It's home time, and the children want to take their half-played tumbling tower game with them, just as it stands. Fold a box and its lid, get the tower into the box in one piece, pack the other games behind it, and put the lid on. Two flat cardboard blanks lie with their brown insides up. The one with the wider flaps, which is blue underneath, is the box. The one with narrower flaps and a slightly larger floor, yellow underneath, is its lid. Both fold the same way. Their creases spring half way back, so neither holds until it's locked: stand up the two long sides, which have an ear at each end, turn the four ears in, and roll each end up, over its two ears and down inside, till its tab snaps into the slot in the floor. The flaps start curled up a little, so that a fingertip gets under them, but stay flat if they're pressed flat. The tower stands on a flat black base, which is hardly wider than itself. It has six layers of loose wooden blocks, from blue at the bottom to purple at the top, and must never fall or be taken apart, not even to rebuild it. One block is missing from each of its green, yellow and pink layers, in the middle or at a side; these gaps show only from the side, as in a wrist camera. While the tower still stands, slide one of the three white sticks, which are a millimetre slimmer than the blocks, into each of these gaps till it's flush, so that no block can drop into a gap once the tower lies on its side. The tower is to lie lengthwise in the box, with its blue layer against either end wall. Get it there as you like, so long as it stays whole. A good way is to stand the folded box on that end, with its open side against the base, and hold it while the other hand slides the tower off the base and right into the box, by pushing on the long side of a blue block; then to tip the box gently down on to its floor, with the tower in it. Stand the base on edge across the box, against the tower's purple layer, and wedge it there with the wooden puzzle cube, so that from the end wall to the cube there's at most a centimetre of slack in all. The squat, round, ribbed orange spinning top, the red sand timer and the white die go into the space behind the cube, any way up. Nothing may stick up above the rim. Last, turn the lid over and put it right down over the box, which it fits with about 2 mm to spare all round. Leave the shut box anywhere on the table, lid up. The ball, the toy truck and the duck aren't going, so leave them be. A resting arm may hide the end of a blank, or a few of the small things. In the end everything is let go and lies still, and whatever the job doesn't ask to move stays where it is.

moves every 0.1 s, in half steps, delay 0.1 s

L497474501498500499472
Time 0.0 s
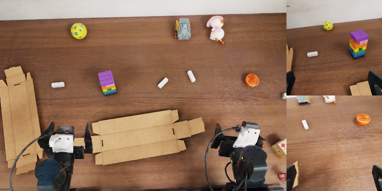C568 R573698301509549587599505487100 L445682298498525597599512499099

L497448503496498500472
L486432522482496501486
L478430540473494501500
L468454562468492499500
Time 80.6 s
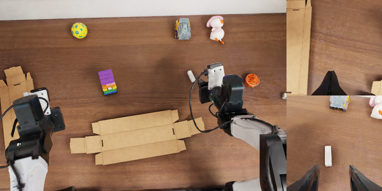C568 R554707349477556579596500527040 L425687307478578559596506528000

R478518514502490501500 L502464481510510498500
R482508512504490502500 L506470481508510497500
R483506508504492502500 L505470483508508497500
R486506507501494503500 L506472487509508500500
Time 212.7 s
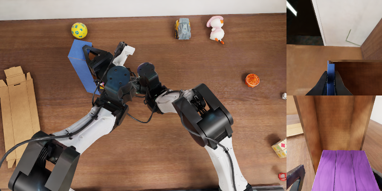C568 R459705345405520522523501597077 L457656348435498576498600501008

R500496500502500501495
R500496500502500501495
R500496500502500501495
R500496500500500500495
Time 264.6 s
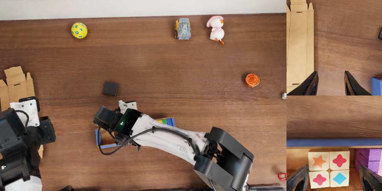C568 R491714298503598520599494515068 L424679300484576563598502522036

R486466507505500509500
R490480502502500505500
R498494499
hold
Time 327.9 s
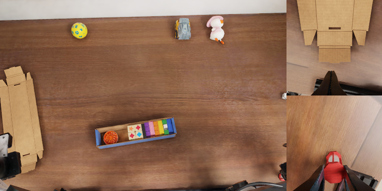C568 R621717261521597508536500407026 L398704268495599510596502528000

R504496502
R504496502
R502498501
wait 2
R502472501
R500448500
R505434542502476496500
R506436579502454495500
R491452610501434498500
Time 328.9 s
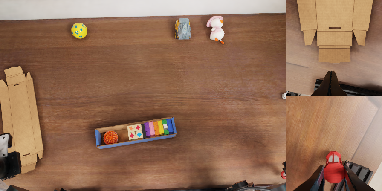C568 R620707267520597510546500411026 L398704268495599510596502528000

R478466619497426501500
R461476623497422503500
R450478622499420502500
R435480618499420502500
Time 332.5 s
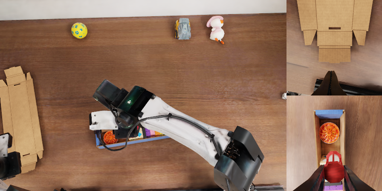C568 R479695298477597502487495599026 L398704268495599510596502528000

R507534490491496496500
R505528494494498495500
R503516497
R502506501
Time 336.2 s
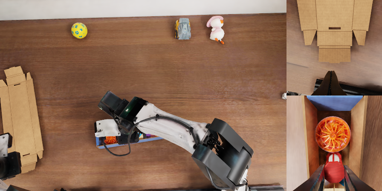C568 R480715297478598498485499599026 L398704268495599510596502528000

R504504506
R502502505
R502502505
R502502505
R502502505
hold
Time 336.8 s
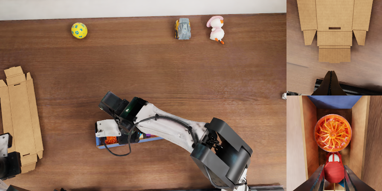C568 R480716297479598498485499599026 L398704268495599510596502528000

hold
R499500502500502500514
R499500502500502500508
hold
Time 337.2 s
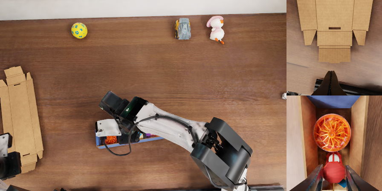C568 R481717297479598497485499599033 L398704268495599510596502528000

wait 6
R500488500
R500478500
R498460499
R495444502501498503500
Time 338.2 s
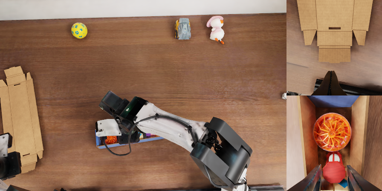C568 R482717296481598496486501599034 L398704268495599510596502528000

R489444506504498506500
R488454508506498507500
R491464505506498507500
R489464506506498507500
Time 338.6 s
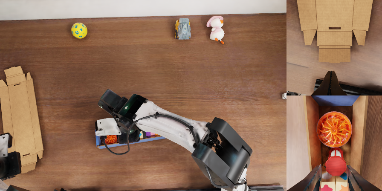C568 R482714296482598495486502599034 L398704268495599510596502528000

R489464506506498507500
R489464506506498507500
R492470503506498507500
R495478502504498506500
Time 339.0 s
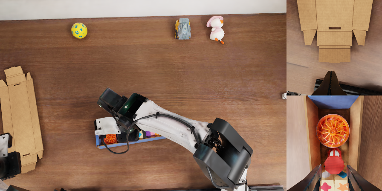C568 R481712297480598496486501599034 L398704268495599510596502528000

R497488501
hold
hold
hold
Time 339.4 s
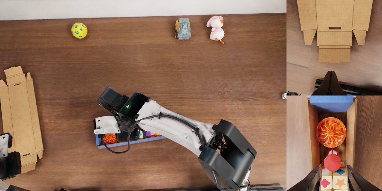C568 R480710297478598498486499599034 L398704268495599510596502528000

R503482503500502500512
R507462510500504500512
R519466537501514503506
R533476565502524505500
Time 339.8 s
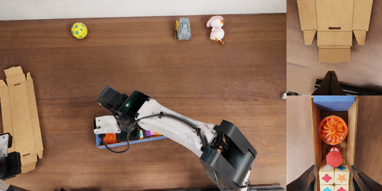C568 R481707298479598497486500599045 L398704268495599510596502528000

R546490579501532503500
R533498554499524502500
R534500548499524502500
R543502552499526502500
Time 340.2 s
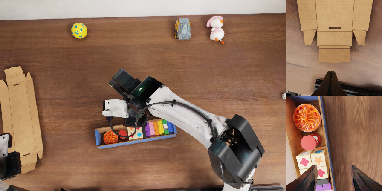C568 R487704308477597501499498600045 L398704268495599510596502528000

R554502566499532502500
R544502553499528502500
R544502548501528503500
R549502552500530504500
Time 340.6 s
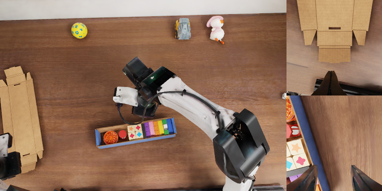C568 R495704318478597504512499599045 L398704268495599510596502528000

R561504560501534503500
R552508545499528502500
R554510537497526501500
R560512538497528501500
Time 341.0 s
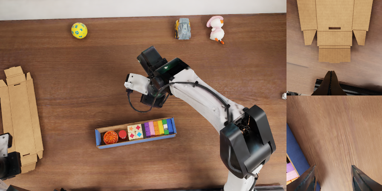C568 R503704327477597509526497596045 L398704268495599510596502528000

R571512547499534502500
R557512534499528502500
R559514524497526501500
R566516525496528500500
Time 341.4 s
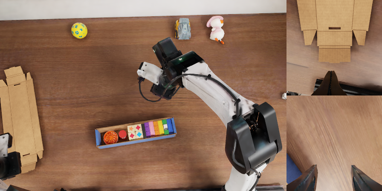C568 R512703335476596514540496592045 L398704268495599510596502528000

R580518531496532500500
R564518524496526500500
R564518518496526500500
R569518517497528503500
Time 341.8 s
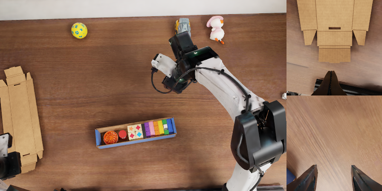C568 R524703342478596518553496585045 L398704268495599510596502528000

R582520523497534503500
R566518514495528502500
R563518511495526502500
R569518511497528503500
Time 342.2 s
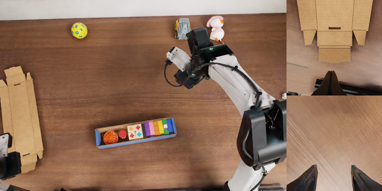C568 R534703347480596521563496577045 L398704268495599510596502528000

R583518515497532503500
R567518506497528503500
R566516503497526503500
R572518501497528503500
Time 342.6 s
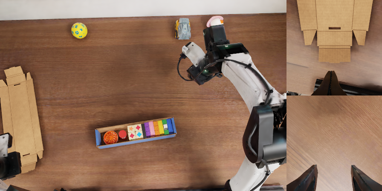C568 R546704351482595525574496568045 L398704268495599510596502528000

R586516503497532503500
R569518498497528503500
R568518495497528503500
R573518493497528503500
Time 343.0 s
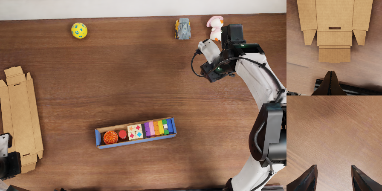C568 R558704353485595528582496557045 L398704268495599510596502528000

R586518494497532503500
R567516492497526503500
R564516489498526504500
R570518485498528504500
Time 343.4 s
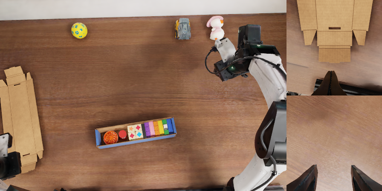C568 R571704354488594531589496545045 L398704268495599510596502528000

R584518483498532504500
R565518483497526503500
R561518481497526503500
R567518477498528504500
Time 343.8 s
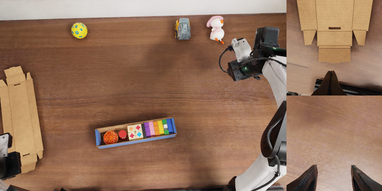C568 R583704354492594533595496532045 L398704268495599510596502528000

R584518474498532504500
R568518475498528505500
R564518474498526504500
R566518470498528504500
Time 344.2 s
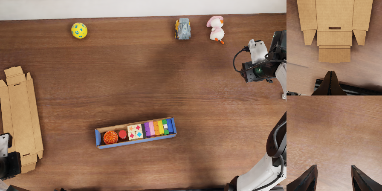C568 R597704352497593536598497518045 L398704268495599510596502528000

R577518464498532505500
R559516470498526505500
R558516469500526504500
R561518466500526504500
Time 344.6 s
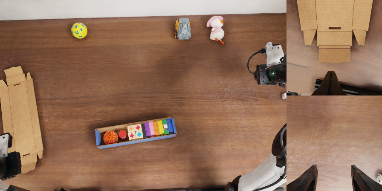C568 R608704349501593537600497505045 L398704268495599510596502528000

R574518456500532504500
R556518463498526504500
R553518460498526505500
R556518457500526504500
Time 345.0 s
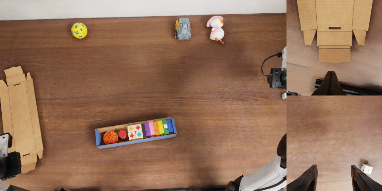C568 R619704345506592538600497492045 L398704268495599510596502528000

R568520449500530504500
R550520457500524504500
R537520462500522504500
R531522465499518506500
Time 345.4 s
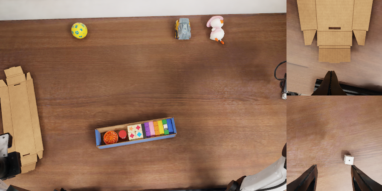C568 R630705339511592538598497479045 L398704268495599510596502528000

R529522465498518505500
R525524468498516505500
R516524474498514505500
R507532479498510505500
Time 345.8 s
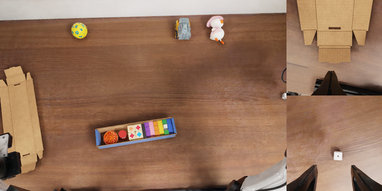C568 R636705336513591538596498472045 L398704268495599510596502528000

R499538482498508505500
R494544484496506505500
R494546484495506506500
R494546484495506506500
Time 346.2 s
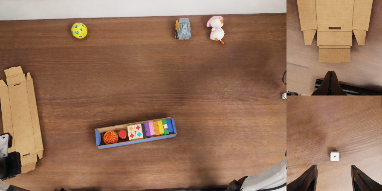C568 R637706335514591539596497471045 L398704268495599510596502528000

R494548484495506506500
R493546482492504508500
R491542481492504508500
R493542482492504508500
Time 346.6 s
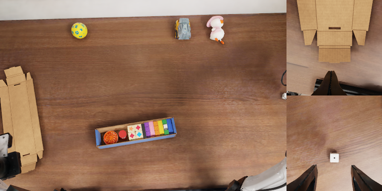C568 R637707336515590540595497470045 L398704268495599510596502528000

R493542482492504508500
R492540483492504508500
R492542483492504508500
R494536484494504508500
R498528490495504506500
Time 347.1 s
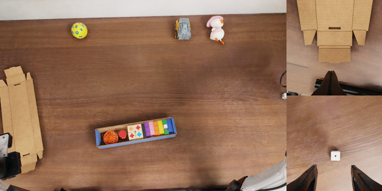C568 R636709334514591538595498470045 L398704268495599510596502528000

R498516495
R498504499
hold
hold
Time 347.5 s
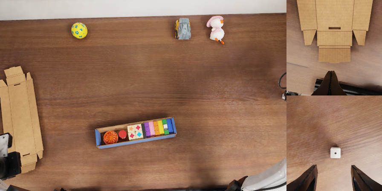C568 R636712333513592536595499468045 L398704268495599510596502528000

R501518507
R502534514500502500500
R499534508
R495536506
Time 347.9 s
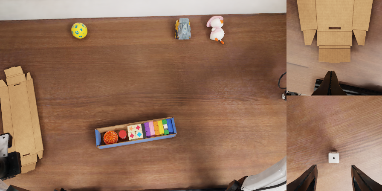C568 R637715334513592537595499468045 L398704268495599510596502528000

R498528510
R501528512
R498528510
R497520507
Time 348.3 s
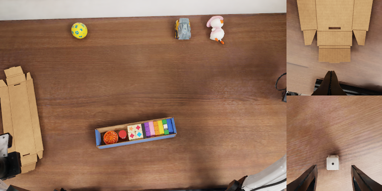C568 R638720335513592537594500466045 L398704268495599510596502528000

R496516509
R496514509
R495518511499500497500
R495518511
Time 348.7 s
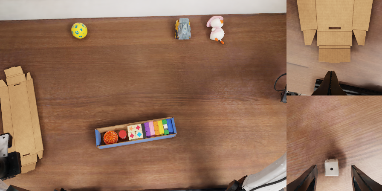C568 R639722336513592537594500466045 L398704268495599510596502528000

R492514508
R491510505
R493504506
R493504506
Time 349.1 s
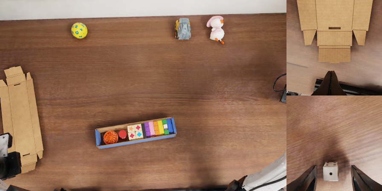C568 R639724337513592537594501465045 L398704268495599510596502528000

R494504504
hold
hold
R503500499498500499495
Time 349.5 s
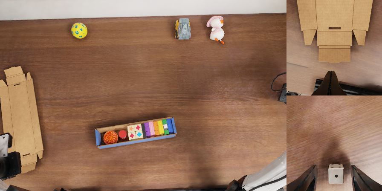C568 R638725338513592537594500466045 L398704268495599510596502528000

R501500498500500500495
R500500500500500500490
R500498500500500500490
R500498500500500500490
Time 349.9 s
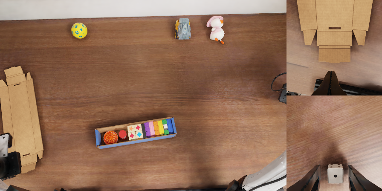C568 R638725337513592537594500466035 L398704268495599510596502528000

R500500500500500500490
R500498500500500500490
R500500500500500500490
R500498500500500500490
